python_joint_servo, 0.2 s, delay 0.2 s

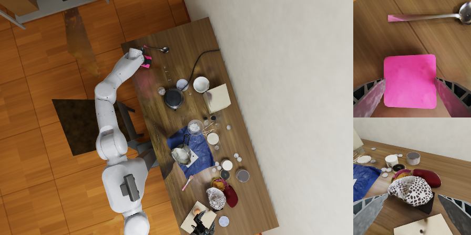R joints -15 22 -21 -111 70 1 18, 346 -413 192, 75 28 -61, 35 -94 0, 82. L joints 89 -17 -70 -45 -113 47 20, 250 715 35, 14 21 -97, 84 -54 1, 71. Camera 324 181 1450, 2 5 -100, 95 -31 0
right.servo_j([-0.261, 0.393, -0.362, -1.933, 1.226, 0.015, 0.312])
right.gripper.move(0.082)
left.servo_j([1.560, -0.294, -1.225, -0.788, -1.978, 0.828, 0.345])
left.gripper.move(0.071)

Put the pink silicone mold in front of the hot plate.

left.servo_j([2.038, 0.152, -1.167, -1.085, -2.557, 0.616, 0.269])
left.gripper.move(0.061)
